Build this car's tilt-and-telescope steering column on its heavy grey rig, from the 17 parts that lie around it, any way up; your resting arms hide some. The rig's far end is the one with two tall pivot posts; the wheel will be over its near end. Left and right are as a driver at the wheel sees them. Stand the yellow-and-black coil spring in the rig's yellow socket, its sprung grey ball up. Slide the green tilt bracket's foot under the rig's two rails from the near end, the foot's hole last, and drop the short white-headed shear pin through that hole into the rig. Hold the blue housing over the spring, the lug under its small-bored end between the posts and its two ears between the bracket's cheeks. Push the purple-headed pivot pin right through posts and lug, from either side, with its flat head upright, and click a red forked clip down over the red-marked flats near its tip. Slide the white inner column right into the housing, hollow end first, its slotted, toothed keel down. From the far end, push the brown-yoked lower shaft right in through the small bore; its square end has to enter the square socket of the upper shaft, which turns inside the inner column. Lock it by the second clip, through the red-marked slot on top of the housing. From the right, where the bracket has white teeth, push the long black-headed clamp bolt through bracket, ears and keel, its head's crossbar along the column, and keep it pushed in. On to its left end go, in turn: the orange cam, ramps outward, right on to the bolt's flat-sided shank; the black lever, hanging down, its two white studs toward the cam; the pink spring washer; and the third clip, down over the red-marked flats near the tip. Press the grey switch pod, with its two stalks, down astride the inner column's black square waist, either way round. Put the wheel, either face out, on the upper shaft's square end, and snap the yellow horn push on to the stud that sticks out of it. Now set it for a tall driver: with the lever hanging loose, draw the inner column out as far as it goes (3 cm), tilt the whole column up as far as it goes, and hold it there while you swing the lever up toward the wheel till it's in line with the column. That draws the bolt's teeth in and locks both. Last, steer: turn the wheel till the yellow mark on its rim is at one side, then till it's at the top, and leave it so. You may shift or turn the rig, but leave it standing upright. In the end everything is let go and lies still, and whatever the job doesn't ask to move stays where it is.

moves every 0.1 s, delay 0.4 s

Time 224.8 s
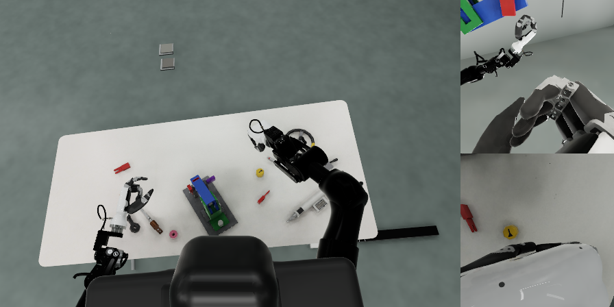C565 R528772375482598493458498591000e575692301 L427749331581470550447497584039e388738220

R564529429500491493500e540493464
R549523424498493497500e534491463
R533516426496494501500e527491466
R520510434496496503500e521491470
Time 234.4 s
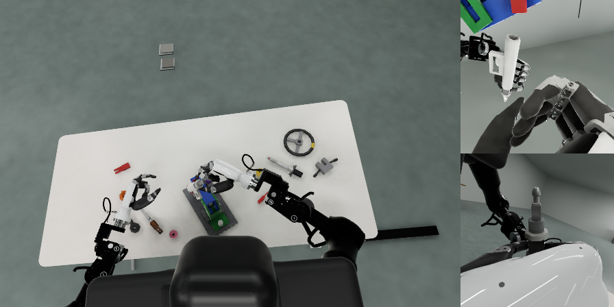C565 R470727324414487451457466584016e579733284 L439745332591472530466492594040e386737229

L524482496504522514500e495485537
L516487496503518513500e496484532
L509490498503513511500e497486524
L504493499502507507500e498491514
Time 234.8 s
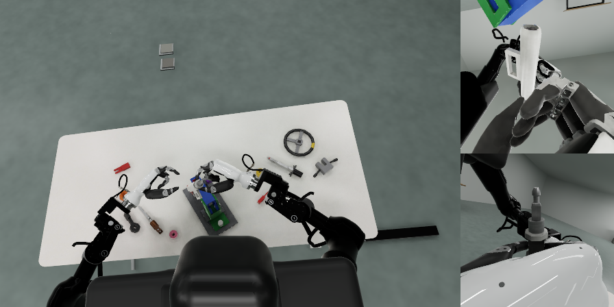C565 R470727324414487451457466584016e579733284 L456738330599488491508484598040e384734244

L501496500501502502500e499496505
hold
hold
hold
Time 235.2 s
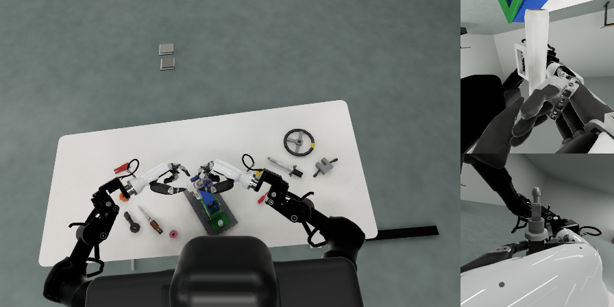C565 R470727324414487451457466584016e579733284 L460735329596503471529484594040e382730254

hold
L503499499500500500512
L506500499500501500512
L508501498500501500507
L508500498
L507500498
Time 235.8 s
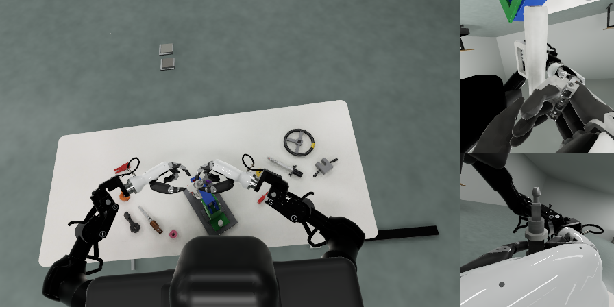C565 R470727324414487451457466584016e579733284 L461735329596504471529484594044e382729254

L506501498
L505501499
L504501499
L505501499
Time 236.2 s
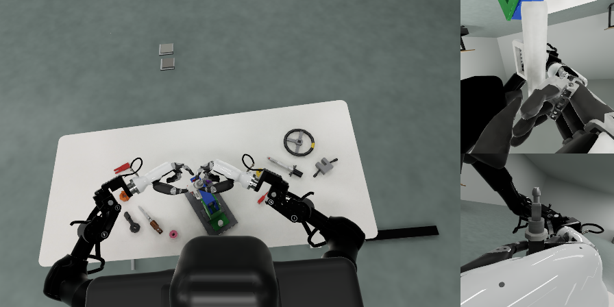C565 R470727324414487451457466584016e579733284 L463735328595504470530484594048e383730255

L505501498
L505500498
L505501498
L505501498
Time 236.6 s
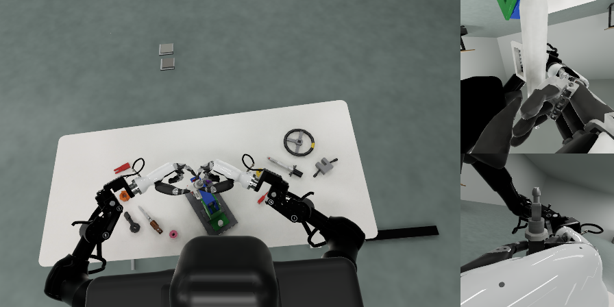C565 R470727324414487451457466584016e579733284 L465735328595504470530484594048e383730255

L504501499
L504501499
L505501499
L505501498
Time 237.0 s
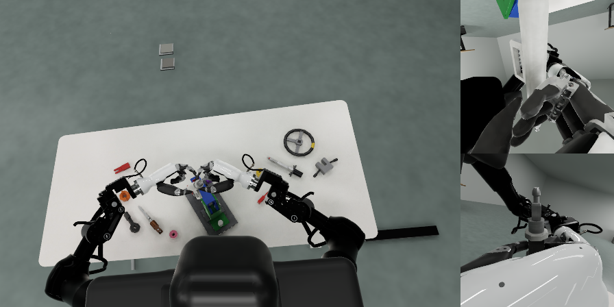C565 R470727324414487451457466584016e579733284 L466735327595504470530484594048e383731255

L505500498
L504501499
L502501499500500500479
L501501500500500500479
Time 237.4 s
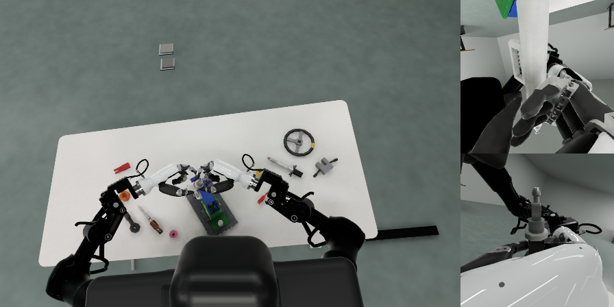C565 R470727324414487451457466584016e579733284 L468735327595504470530484594048e384731255

L501501500500500500492
hold
hold
hold
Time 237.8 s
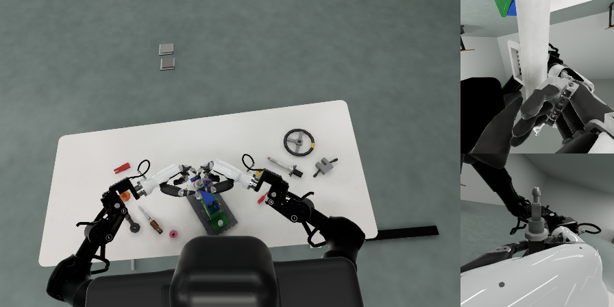C565 R470727324414487451457466584016e579733284 L469735326595504470530484594032e384732255

hold
L500500500500500500470
L500500500500500500470
L500500500500500500480
L500500500500500500480
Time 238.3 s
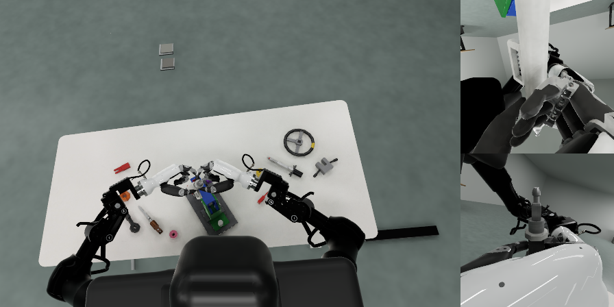C565 R470727324414487451457466584016e579733284 L469735326595504470530484594032e384732255

L500500500500500500480
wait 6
R500501500500500500533
R500501500500500500533
R500501500500500500521
R500501501500500500505
hold
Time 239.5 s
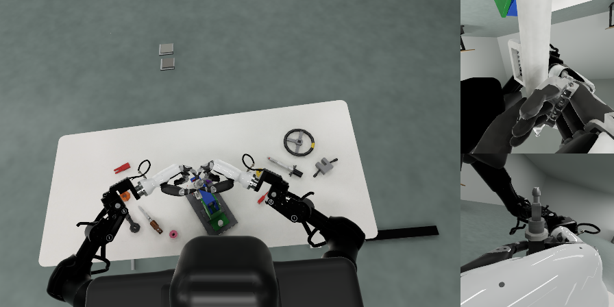C565 R470727324414487451457466584021e579733284 L469735326595504470530484594025e384732255

hold
hold
R510501506
R518503511
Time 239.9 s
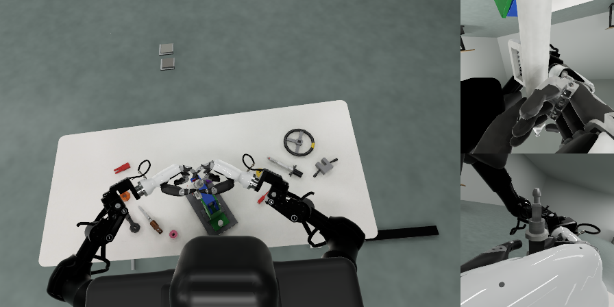C565 R470727324414487451457466584040e579733283 L469735326595504470530484594025e384732255

R520503514
R518487512503502496500
R517472511505503492500
R511478507505502495500
R504493503
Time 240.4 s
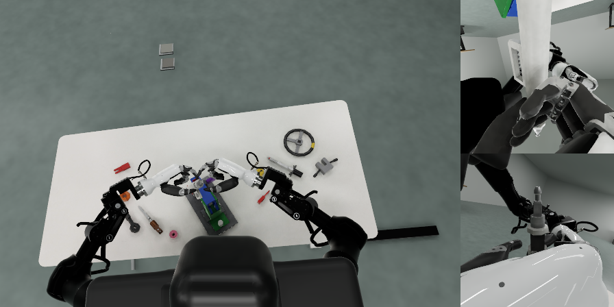C565 R475728327414487450457466584040e582730284 L469735326595504470530484594025e384732255

hold
hold
L496506494496500502490e495495496
L488522480487501507490e485484488
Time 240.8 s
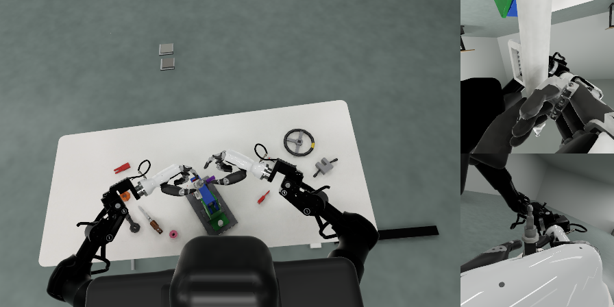C565 R480721329412495452457465583040e586726284 L469735326595504470530484594025e383731254

L478539462477503514490e476469479
L469544449472503517490e473460475
L468538448474502516490e477459475
L476525463482501512490e486470483
L487510485493500506490e494486492
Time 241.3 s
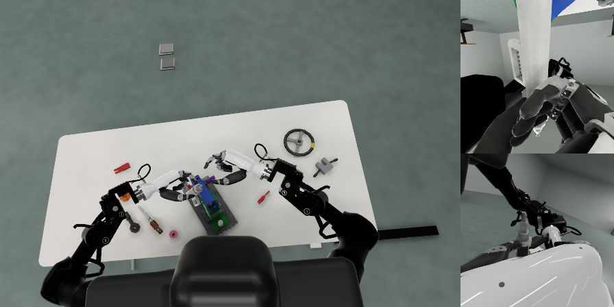C565 R480721329412495452457465583040e586726284 L466743318594506466533505594025e380726251

L495502497
hold
hold
hold
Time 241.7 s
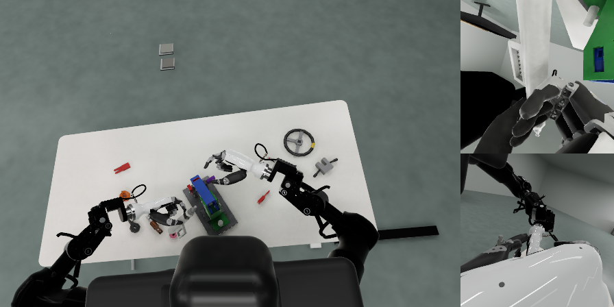C565 R480721329412495452457465583040e586726284 L457754303592511462532534588025e373715245

L500500501501500501490e500499500
L500498505505500502490e499496502
L500494512511500504490e498491504
L500488518516500507490e497486506
L500482523521500508490e497482507
L501475525526501508490e497479507
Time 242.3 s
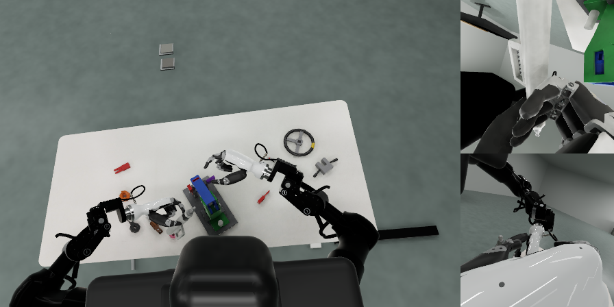C565 R480721329412495452457465583040e586726284 L456754304592514463531533589025e373713245

L502467526531502509490e497476505
L503460524534504509490e497474503
L505452519536505508490e498472501
L508445513538507506490e498472497
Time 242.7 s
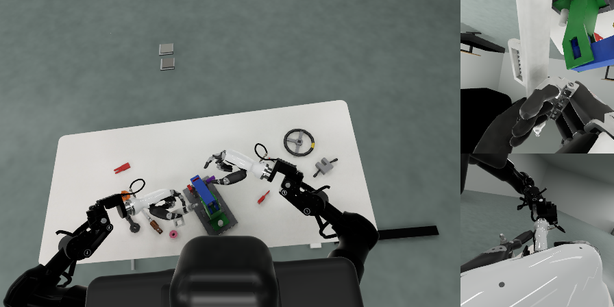C565 R480721329412495452457465583040e586726284 L457749312589533469529509595025e372707247

L511441504540509506490e499473494
L513440495540510505490e500475491
L515442485539511504490e500477488
L515446478537512504490e501480486
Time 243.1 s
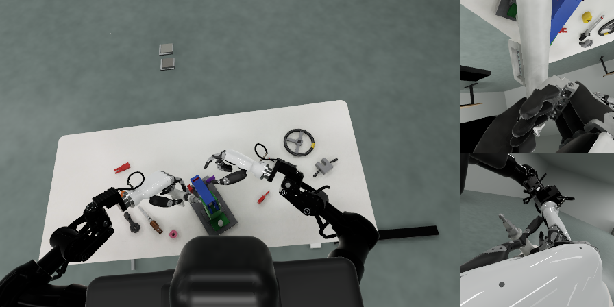C565 R480721329412495452457465583040e586726284 L459731319583553485537465586025e371697247

L515451471535513503490e501483486
L514458467532513502490e501487485
L513465465529513502490e501490486
L510473467524511502490e501493487
